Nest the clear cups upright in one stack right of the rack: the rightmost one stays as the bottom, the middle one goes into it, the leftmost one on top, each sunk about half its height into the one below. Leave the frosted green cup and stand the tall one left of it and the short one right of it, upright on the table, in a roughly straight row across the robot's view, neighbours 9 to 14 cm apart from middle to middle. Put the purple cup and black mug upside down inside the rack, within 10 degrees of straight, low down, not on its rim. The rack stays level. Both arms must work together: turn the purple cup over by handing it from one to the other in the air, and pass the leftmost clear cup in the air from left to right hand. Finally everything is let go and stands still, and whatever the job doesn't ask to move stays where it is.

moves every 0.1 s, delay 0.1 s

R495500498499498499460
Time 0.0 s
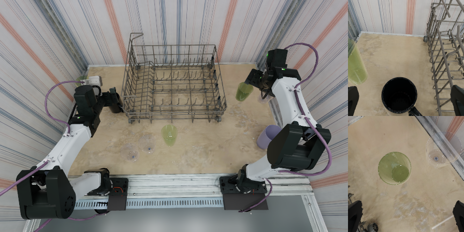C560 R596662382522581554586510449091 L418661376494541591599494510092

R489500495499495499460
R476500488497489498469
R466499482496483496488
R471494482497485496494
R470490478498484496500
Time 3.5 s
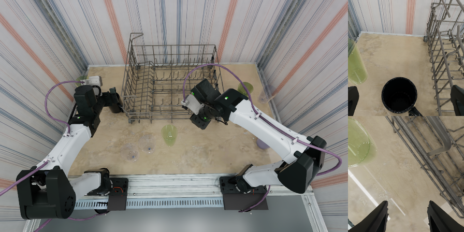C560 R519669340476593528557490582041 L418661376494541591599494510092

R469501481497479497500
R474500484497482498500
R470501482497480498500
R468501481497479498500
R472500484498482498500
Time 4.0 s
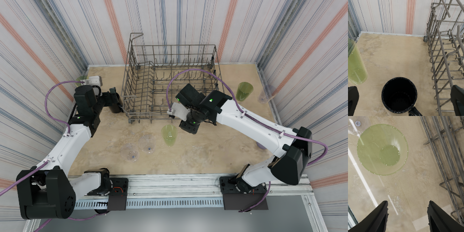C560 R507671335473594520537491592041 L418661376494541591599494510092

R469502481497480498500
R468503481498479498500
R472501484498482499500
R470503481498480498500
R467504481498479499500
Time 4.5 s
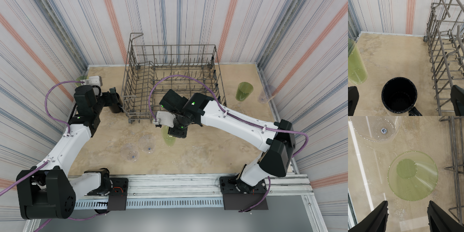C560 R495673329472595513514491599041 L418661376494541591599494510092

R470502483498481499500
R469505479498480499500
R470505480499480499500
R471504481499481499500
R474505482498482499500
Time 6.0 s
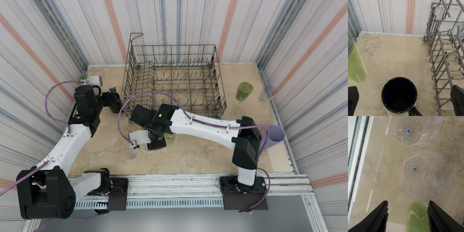C560 R471680317472596501470490595041 L418661376494541591599494510092

R495499494498495500500
R496498494497497500500
R497498495497497500500
R497499495497497500500
R498500495497497499500
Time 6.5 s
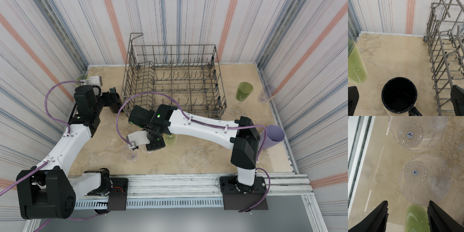C560 R470680316471596500467490594041 L418661376494541591599494510092

R499500495498498499500
R501500496
R502500496
R502500498
hold
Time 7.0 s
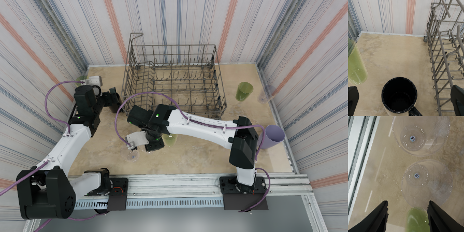C560 R469680315471596498465491593041 L418661376494541591599494510092

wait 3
R499505501
R498510501
R496523500
R495536500
R494544500
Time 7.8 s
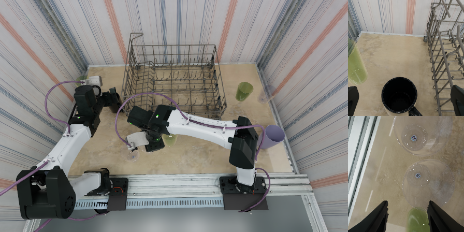C560 R469681315472596498465492593041 L418661376494541591599494510092

R493543501
R491535502
R491530503501501503500
R492524503501501503500
R494520503
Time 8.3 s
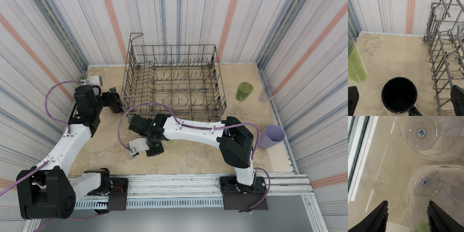C560 R468694314474596497464493593041 L418661376494541591599494510092

R496515502
R498511501
R500510501
R501510500
R501510500
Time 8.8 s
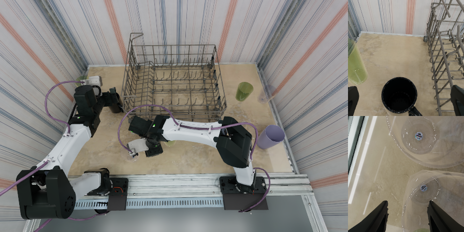C560 R467696315472596498464492593041 L418661376494541591599494510092

R502510500
R501508500500501500477
R500504500500501500477
R499501501500501500488
hold
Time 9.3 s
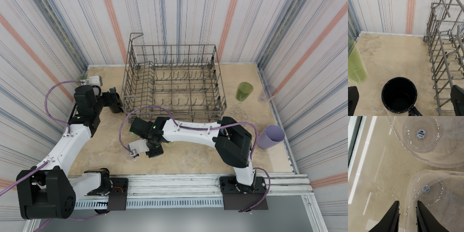C560 R467699315472596498464492593018 L418661376494541591599494510092

hold
hold
R500499500500501500495
R500499500500501500495
hold
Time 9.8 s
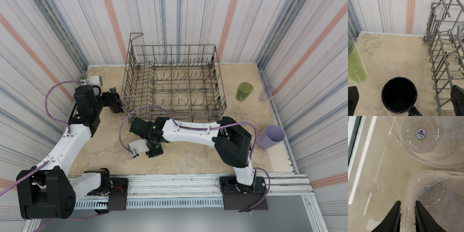C560 R467699315472596498465492593014 L418661376494541591599494510092

hold
hold
hold
R500500500501500500495
R500500500501500500495
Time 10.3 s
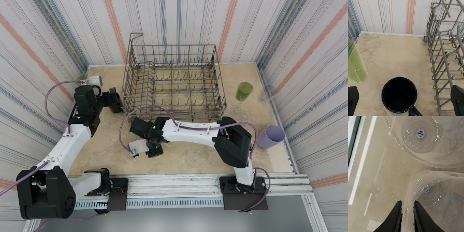C560 R467699315472596498465492594010 L418661376494541591599494510092

hold
hold
hold
hold
R501500501501500500491
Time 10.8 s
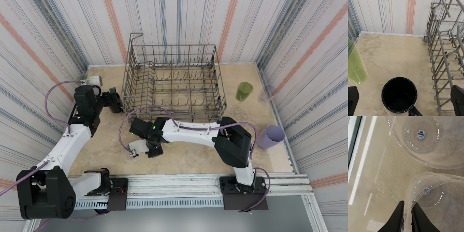C560 R467699314472596498465492594009 L418661376494541591599494510092

R501500501500500500491
R501500501500500500492
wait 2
R502498502
R503496504
R507489506
R509483508
R510468509501500501492
R509453510501501503492
R507453508501501503492
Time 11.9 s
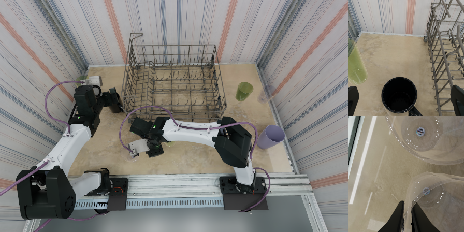C560 R469699315474596497466493594009 L418661376494541591599494510092

R500441506503502508492
R497435504503504510492
R497435504503505510492
R498431503503507511492
R500430503503509512492
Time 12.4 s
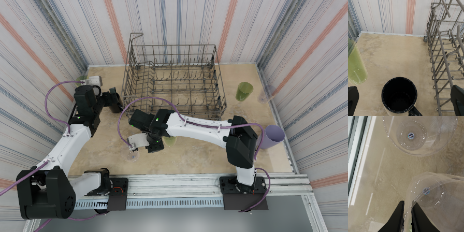C560 R468686317469595499469491595009 L418661376494541591599494510092

R502433501502510511492
R506431503502511512492
R509430505502512512492
R512434505502512511492
R517434509502514511492
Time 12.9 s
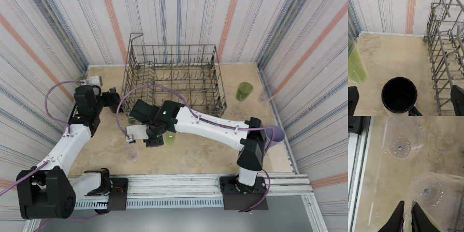C560 R468669317461592504481487597009 L418661376494541591599494510092

R523436513502516510492
R525441515502516509492
R530444520502518508492
R534448522502518507492
R535452522502518506492
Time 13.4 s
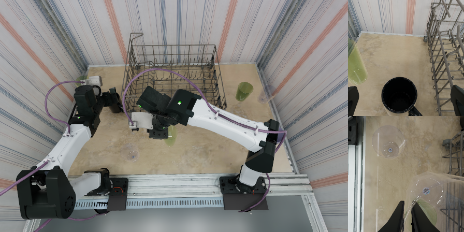C560 R475655322457589511499487599009 L418661376494541591599494510092

R539456524503518505492
R541459524503518505492
R541462523503518504492
R542465524504518504492
R543466524504518503492
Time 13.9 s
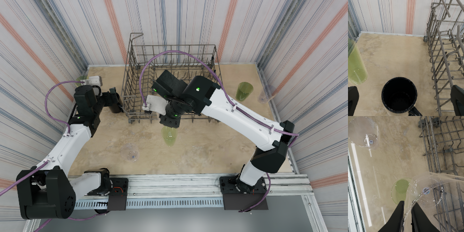C560 R488647332461590521522487597009 L418661376494541591599494510092

R542469523504517503492
R544471523504517502492
R545472523504517502492
R543472521505516502492
R544472521505516502492
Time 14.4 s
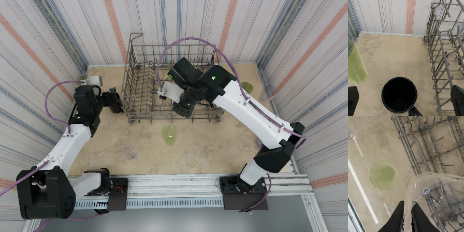C560 R501646342469591527540487591009 L418661376494541591599494510092

R545473521505516502492
R543474520505515502492
R545475519505515502492 L500501498499501500460
R545475518505515501492 L500502496498502501460
R543475517506514501492 L500502495498503501467
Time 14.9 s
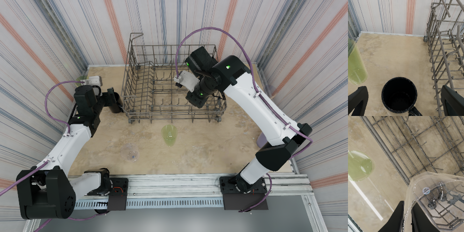C560 R516645351477592532556486581009 L418661376494541591599494510063

R544476517506514501492 L499503490496505502487
R544478518505514501492 L499504485495508503494
R543478517505513501492 L501504482494509503500
R542479517505513500492 L504504479494511503500
R541483518505512500492 L506508476492513503500
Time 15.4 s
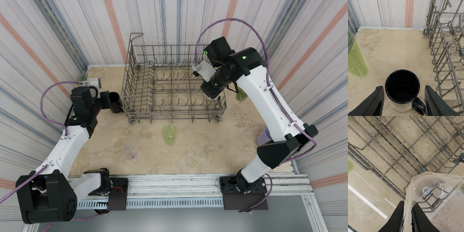C560 R532643360485592536571485569009 L417663373497546589600496506041

R540486517504511499492 L505509476492513503500
R541490519503511499492 L507511474491514503500
R540492521503510499492 L509512473491515503500
R537494521502509499492 L510512473491515503500
R537497522502508499492 L511512472491515502500
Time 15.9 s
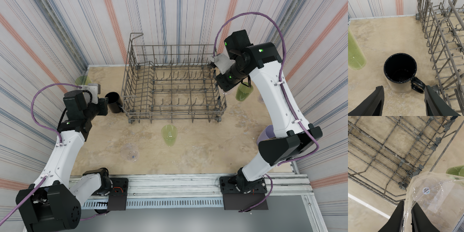C560 R548643367492592538582485555009 L417665365506553584600499494041

R537497522502507499492 L512512470491515502500
R536496521502507499492 L512511471492515501500
R536497522503506500492 L513511469492515501500
R537498522503506500492 L514512468491515501500
R535498521503506501492 L515512468491515501500
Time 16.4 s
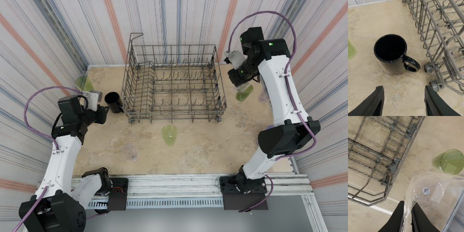C560 R563647374499594535589484543009 L419669356515561577598501480041

R535499522503505501492 L517512467490515500500
R535500523504505502492 L518512466490515500500
R534499521504504502492 L518510467491514500500
R535500520504504502492 L519508466491513500500
R536501520504504502492 L520508465491513501500
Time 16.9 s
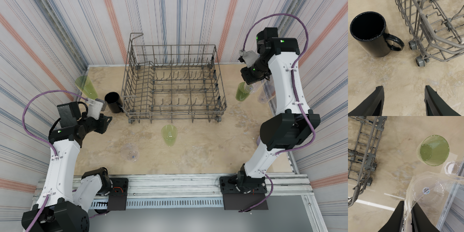C560 R579652379504595531594486532009 L423674346524570567594500467041

R534501519504504502492 L520507467491512500500
R536503518504504502492 L521507466491512500500
R537504516504504502492 L522507465491513500500
R535503515504504502492 L522506466491512500500
R537504514504504501492 L521507465490512501500
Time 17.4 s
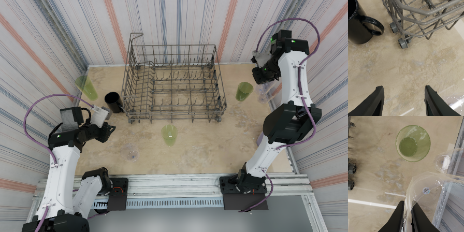C560 R595659383505596527597489521009 L429676334530577556589499455041

R538505513504504501492 L520507463490511501500
R536505512504503502492 L516507465490510502500
R534504510504503502492 L512506467491508503500
R528501510505501501492 L509507470491507503500
R523499509505500501492 L507505474492505503500
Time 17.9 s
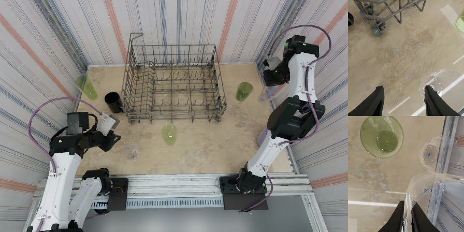C560 R608665384506597524599491514009 L435678325535582546584496445041

R518497509505500501492 L505504477493504502500
R516497509505500501492 L504503480494503502500
R514496509505499501492 L502502483495502502500
R513494509505499501492 L502502484495502501500
R512494508505499501492 L502502485496502501500
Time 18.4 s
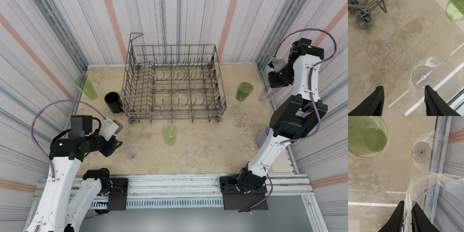C560 R614668384506597524599492510009 L438679320535584541580496441041

R512494508505499500492 L502502486495502501500
R511495507504499500492 L502501486496502501500
R510495507504499500492 L501501487496501501500
R508495507504499501492 L501501488497501501500
R507492508504499500492 L500500490497500500500
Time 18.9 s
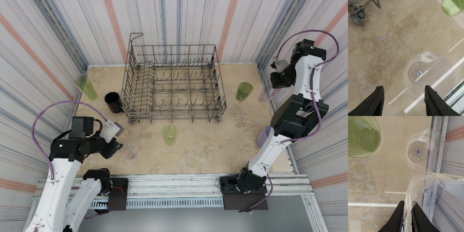C560 R617669384506597524599492509009 L438680318535585539579495439041

R505491508505498500492 L500500491497500500500
R505491507505498500492 L500501492497500500500
R504491506504498500492 L500500492497500500500
R504492506504498500492 L500500494
R504492506504499500492 L500499496
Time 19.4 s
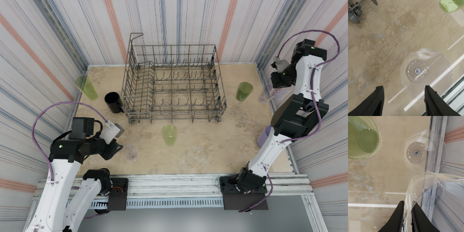C560 R618669385506597525599492509009 L438680316535586537579494439041

R502496503 L500498498
R500498502 L500498500
L500498501
L500497502
L500497502
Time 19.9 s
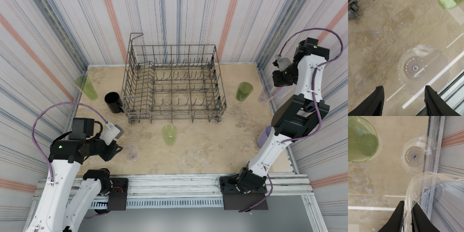C560 R618667386505596528599492510009 L438681315535587536579493439041

L500497502
L500498501
hold
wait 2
R499501505
R499502510
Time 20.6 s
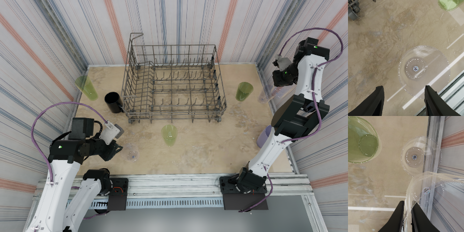C560 R618667386505596528599492510009 L438680315535586536579494439041

R496505522
R494507529
R491511526
R488514518496501502492
R491515503494502502492
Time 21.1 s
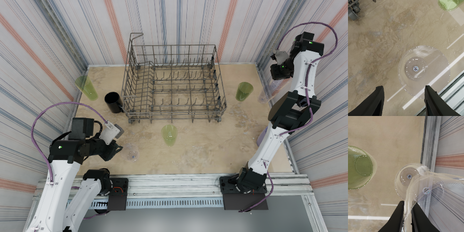C560 R619668398506594533599490511009 L438680315535586536579494439041

R495514496495503502492
R496516492495503501492
R496519492496502501492
R497521494497502500492 L502504503
R499515498 L504509506
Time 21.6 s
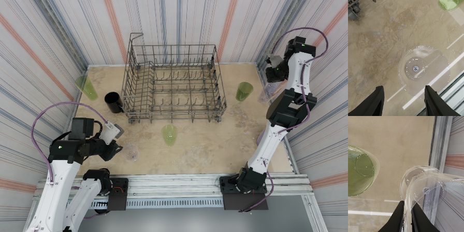C560 R617679398503597525599494512009 L438680315535586536579494439041

R500510501503502498492 L507520512
R500508501504502497492 L510532517
R500502500504502497492 L509540518
R500499500504502497492 L507539518
R500499500503502498492 L504533517501497500500
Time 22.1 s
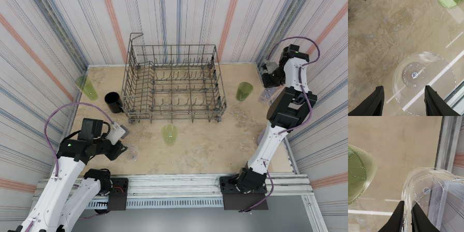C560 R617686399503597526599494512009 L442689318536587534578493437041

R500499500502502498492 L503530515502498500500
L502525511
R499498499 L502520508
R499498498 L501514506
R498498497 L500511504
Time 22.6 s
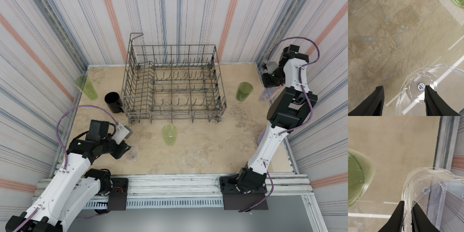C560 R618686400504596528599493511009 L443695321536586536578493438041

R498498496 L499511501
R498498496 L499512499
R499498497499501499524 L499512499
R499498497499501500524 L499512498
R499498497499500500518 L499509499
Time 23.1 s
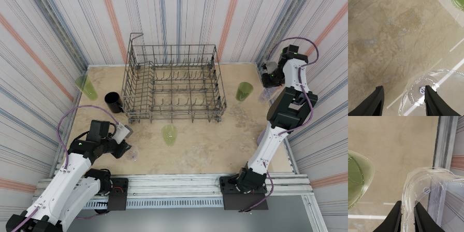C560 R618686400505596528599492510031 L443697322535586536579494439041

R499498497 L500505500
R499498497
R499498497
R499493497
R499488497
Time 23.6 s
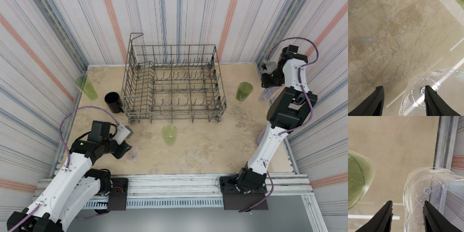C560 R617686400505596528599492510032 L443698322535586536579494439041

R497475496500499501500 L500501499500500500460
R496462497502498501500 L500500499500500500460
R486459492504495505500 L500495499500500500483
R476464484505491509500 L500489499500500499490
R476476483503491509500 L500489499500500499490
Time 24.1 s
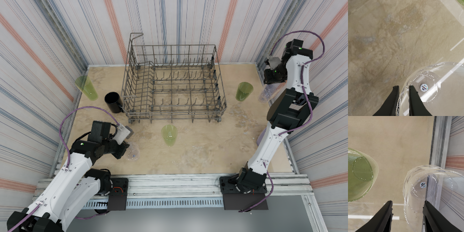C560 R616677398504595530599492510032 L443698322535586536579494439010

R470482481505488511500 L502479499499500499490
R464488481507486513500 L505470499
R465492483508486514500 L506465500
R463487489513485513540 L510464501498500499490
R462484492516484513540 L514467499495499499490
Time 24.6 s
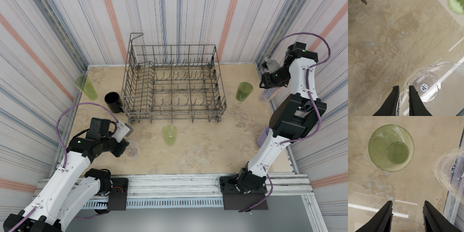C560 R605672387488594531598505520042 L444692323536586536578494438010

R464486493516485512539 L514469499495499499490
R463485493517485512520 L516470500495497499490
R461486492519484512510 L517469500495496499490
R463487492518485511500 L517470501495496499490
R462485491519484511500 L518470502495495499490
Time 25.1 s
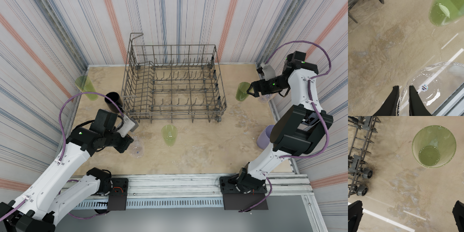C560 R591669377470586541592516535090 L453681323537588530577489437010

R461484491520484512500 L518471502495495499490
R462486490519485512500 L517472501495495500490
R462485487519485512500 L518470503497494500490
R462483485520485513500 L520471503497493501490
R465483486519485513500 L519474503497493501490
